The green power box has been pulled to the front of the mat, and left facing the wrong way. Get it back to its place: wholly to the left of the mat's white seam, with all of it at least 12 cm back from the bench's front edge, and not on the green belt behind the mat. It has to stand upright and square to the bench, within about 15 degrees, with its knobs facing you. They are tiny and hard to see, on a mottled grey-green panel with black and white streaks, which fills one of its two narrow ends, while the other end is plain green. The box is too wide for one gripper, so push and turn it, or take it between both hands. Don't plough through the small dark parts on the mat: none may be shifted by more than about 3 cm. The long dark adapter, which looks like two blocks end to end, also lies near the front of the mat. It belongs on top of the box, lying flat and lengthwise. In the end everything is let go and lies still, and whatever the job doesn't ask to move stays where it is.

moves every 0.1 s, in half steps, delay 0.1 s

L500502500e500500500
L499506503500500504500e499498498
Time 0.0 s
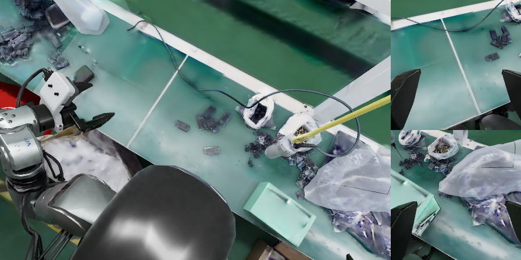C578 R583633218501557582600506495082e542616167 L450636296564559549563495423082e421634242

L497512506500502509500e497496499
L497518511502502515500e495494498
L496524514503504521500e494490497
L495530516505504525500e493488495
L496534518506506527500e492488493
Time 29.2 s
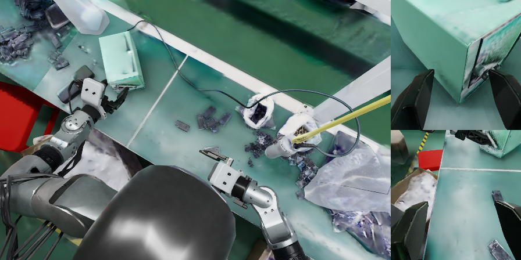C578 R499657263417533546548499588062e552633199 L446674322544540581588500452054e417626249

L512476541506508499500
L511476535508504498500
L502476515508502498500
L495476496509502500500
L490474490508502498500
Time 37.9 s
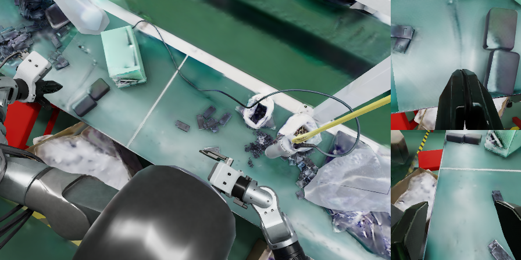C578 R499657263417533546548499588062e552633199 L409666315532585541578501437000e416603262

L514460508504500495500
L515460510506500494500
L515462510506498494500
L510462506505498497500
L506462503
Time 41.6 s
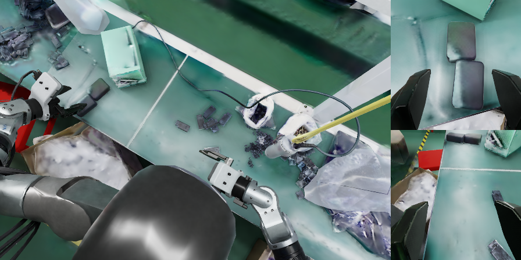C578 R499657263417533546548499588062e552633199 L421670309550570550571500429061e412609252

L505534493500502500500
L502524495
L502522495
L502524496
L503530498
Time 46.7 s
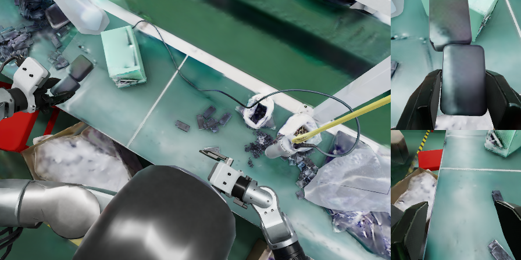C578 R499657263417533546548499588062e552633199 L423652309547571552573501432039e413593248

L528500521500480500490
L531500522500480500490
L531500522500480500490
L521498513500488500490
L521498513500488500490
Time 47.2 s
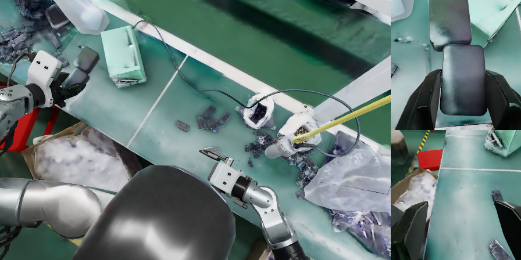C578 R499657263417533546548499588062e552633199 L428652314539571559583501444039e413591249

L523498517500484500490
L529500518500480500490
L531500519500480500490
L522498515500488500490
L522496515502488499490
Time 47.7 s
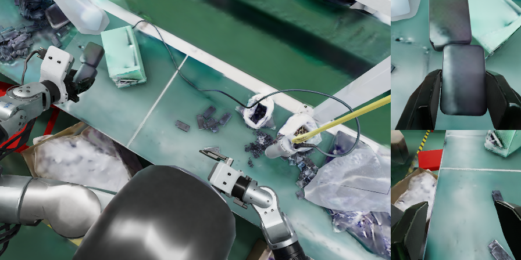C578 R499657263417533546548499588062e552633199 L433653317529572563590501456039e414591252

L523496517502484499490
L530496520502482499490
L532496521502482499490
L522496515502488499490
L522496515502488499490
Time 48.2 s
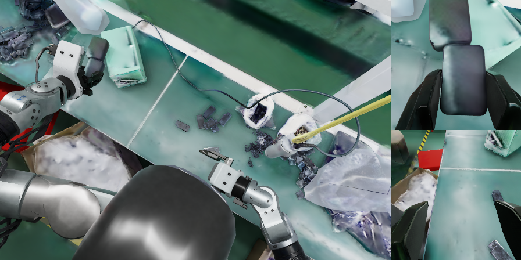C578 R499657263417533546548499588062e552633199 L438653321522572566595502468039e414592255

L524496518503484501490e503518517
L529496523503482501490e506520522
L526502517498480501490
L515508506495486503490
L519500510500488500490
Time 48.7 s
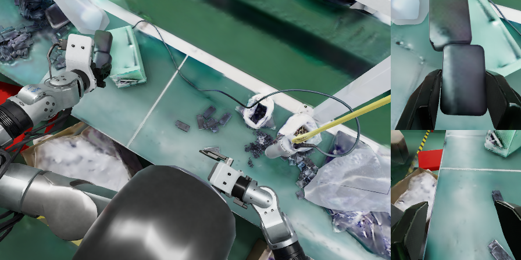C578 R499657263417533546548499588062e552633199 L443653325511572568598502482039e416597260

L523494517503486501490
L526500517501484502490
L516520505492486507490
L505530497490486510490
L508522498492490509490
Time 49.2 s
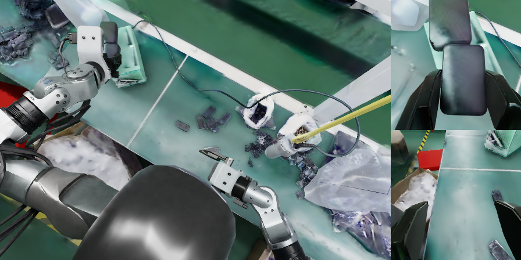C578 R499657263417533546548499588062e552633199 L448651330506569572600498494039e417606263

L511510503495490507490
L511504507498492508490
L511502507499494507490
L511500507501494506490
L509496508503496505490
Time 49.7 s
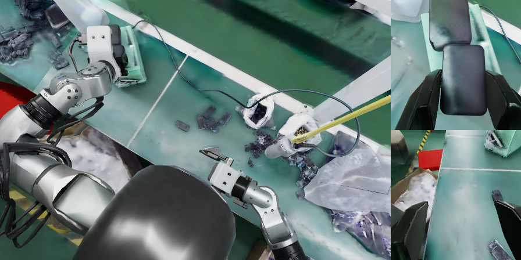C578 R499657263417533546548499588062e552633199 L451654331497572569600500504039e420615267

L507496508e513530507
L502496508e510534501
L500494509506504506490
L498488513508502507490
L501488511507502505490
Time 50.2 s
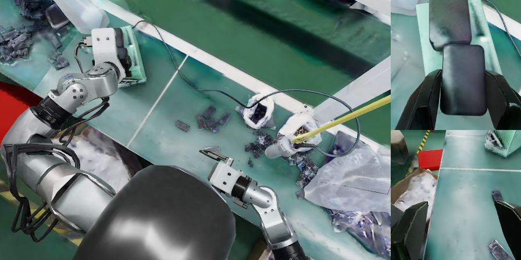C578 R499657263417533546548499588062e552633199 L451656331496573568600500505039e422620267

L503490510506504503490e510522501
L501492511506504503490e512526500
L500494509506504506490
L498494508505504509490
L499496507504504507490
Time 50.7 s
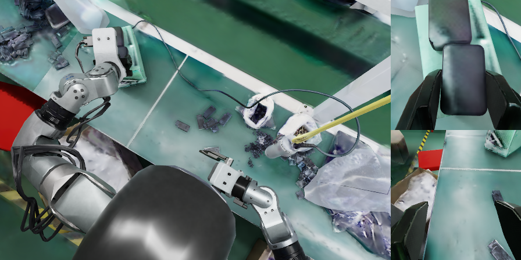C578 R499657263417533546548499588062e552633199 L451657332496572569600500506039e423624267

L501498506505504504490e510518501
L500500504503504505490e511522499
L499502503503504505490
L498504501500504509490
L500504500501504506490
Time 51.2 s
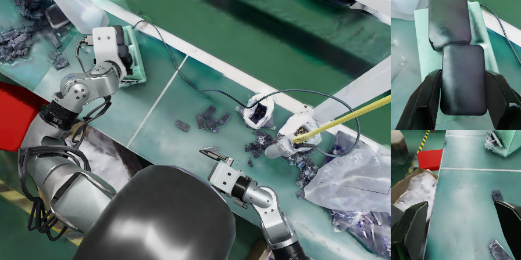C578 R499657263417533546548499588062e552633199 L452657333497571571600499506038e425627267

L499504498499504507490
L501504497498504505490
L501504497498504505490
L501504497498504505490
L501504497500504504490
L501504497
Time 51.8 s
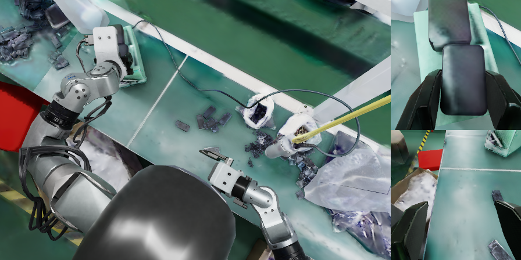C578 R499657263417533546548499588062e552633199 L452657333496571571600500505038e425627267

L498504497
L498504497
L500504496
L500502496
L501502497
L499502498
L499502498498500504514
L498504497498500504514
L499502498498500501512
